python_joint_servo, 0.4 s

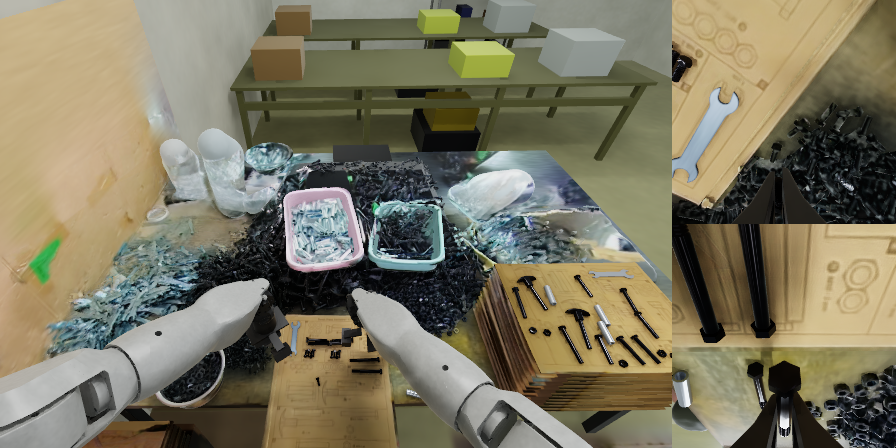R joints -35 -4 49 47 74 -36 82, 609 -69 58, -1 -36 -93, 100 0 -1, 9. L joints 49 37 -80 -62 -37 -23 58, 614 252 71, 0 -1 -100, -58 81 -1, 5. Torso joints -162. Base. Camera 157 59 920, 74 2 -67, 1 -100 -1
right.servo_j([-0.603, -0.072, 0.852, 0.826, 1.293, -0.625, 1.434])
right.gripper.move(0.009)
left.servo_j([0.852, 0.640, -1.397, -1.073, -0.639, -0.402, 1.005])
left.gripper.move(0.005)
torso.move(-0.162)
base.move(0.000, 0.000, 0.000)

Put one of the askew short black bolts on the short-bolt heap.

right.servo_j([-0.633, 0.026, 0.856, 0.711, 1.295, -0.645, 1.387])
right.gripper.move(0.002)
left.servo_j([0.867, 0.639, -1.402, -0.960, -0.650, -0.499, 0.957])
left.gripper.move(0.000)
